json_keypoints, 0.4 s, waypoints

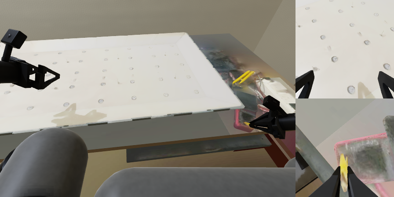R 396 -363 51, 40 55 -73, 81 -58 0, 10. L 456 395 258, 76 -31 -57, -38 -92 0, 89. Base. Camera 63 60 544, 70 0 -72, 0 -100 0
{"right": {"points": [348.7, -429.0, 138.7, 384.3, -354.0, 50.8, 408.3, -371.1, 50.8]}, "left": {"points": [365.0, 432.7, 326.8, 435.3, 344.8, 258.0, 476.9, 446.0, 258.2]}, "base": [0.0, 0.0, 0.000]}

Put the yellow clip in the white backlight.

{"right": {"points": [443.1, -424.6, 226.4, 484.3, -327.2, 168.8, 498.8, -339.3, 162.1]}, "left": {"points": [365.1, 432.7, 326.9, 435.4, 345.0, 258.1, 476.9, 446.0, 258.3]}}
